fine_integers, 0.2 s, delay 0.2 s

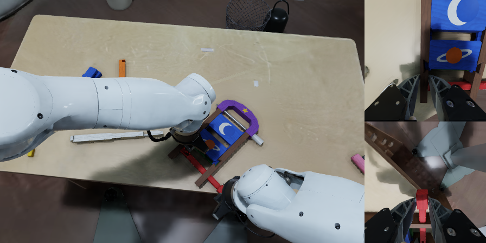R 320 -150 21, 15 20 -97, -80 60 0, 22. L 434 -25 25, 0 1 -100, -57 -82 -1, 16. Camera 181 -62 745, 41 7 -91, 17 -99 0
31981,-15029,2098,-13074,25996,1639,2170,43378,-2489,2485,-29932,9292,-15,1571

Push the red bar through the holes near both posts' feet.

32471,-14498,2381,-13057,26077,1498,0,42995,-2839,2385,-30025,9341,90,0
